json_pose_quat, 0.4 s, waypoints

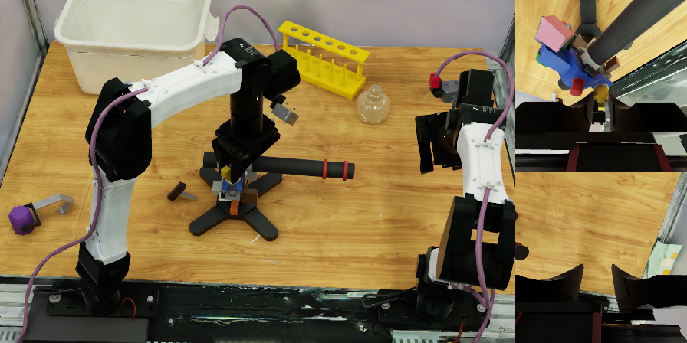R 239 -325 157, 56 9 -82, 17 -99 1, 55. L 200 70 171, 0 2 -100, -70 -72 -1, 27. Camera -668 0 1199, 64 2 -77, 3 -100 0
{"right": {"position": [0.239, -0.325, 0.157], "rotation": [0.022, -0.951, -0.082, -0.298], "gripper": 0.055}, "left": {"position": [0.200, 0.070, 0.171], "rotation": [0.007, -0.926, 0.377, 0.003], "gripper": 0.027}}

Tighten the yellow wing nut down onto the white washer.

{"right": {"rotation": [0.023, -0.951, -0.082, -0.297], "gripper": 0.056}, "left": {"position": [0.200, 0.067, 0.171], "rotation": [-0.003, -0.847, 0.532, 0.002], "gripper": 0.000}}
